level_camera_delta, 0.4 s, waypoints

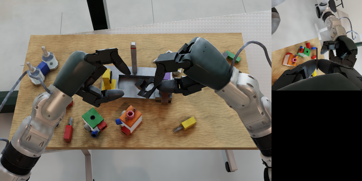R 26 487 267, -83 53 -18, -55 -77 31, 1, tips -23 75 119, -21 83 117, -53 37 50. L -38 501 279, 93 33 -15, 34 -62 71, 32, tips 19 60 119, 21 99 117, 49 35 46. Camera 803, -3 89 46, 100 3 0

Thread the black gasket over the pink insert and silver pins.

R499504499496498500499i500500500 L509505514448521520507t500501500i500499500
